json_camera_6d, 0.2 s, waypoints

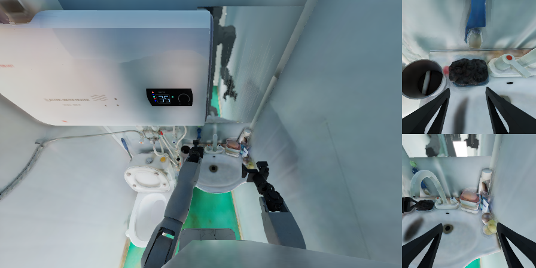R 292 185 662, -3 -46 89, 100 0 3, 89. L -37 142 917, 2 -9 100, 100 2 -2, 60. Base. Camera 1021, 0 -66 -75
{"right": {"position": [0.292, 0.185, 0.662], "rotation": [0.015, -0.886, -0.464, 0.999, -0.002, 0.035], "gripper": 0.089}, "left": {"position": [-0.037, 0.142, 0.917], "rotation": [0.018, -0.996, -0.086, 1.000, 0.020, -0.023], "gripper": 0.060}, "base": [0.000, 0.000, 0.000]}

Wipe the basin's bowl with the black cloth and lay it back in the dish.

{"right": {"position": [0.292, 0.186, 0.662], "rotation": [0.015, -0.886, -0.463, 0.999, -0.001, 0.035], "gripper": 0.089}, "left": {"position": [-0.026, 0.139, 0.922], "rotation": [0.025, -0.996, -0.081, 0.999, 0.028, -0.038], "gripper": 0.061}, "base": [0.000, 0.000, 0.000]}
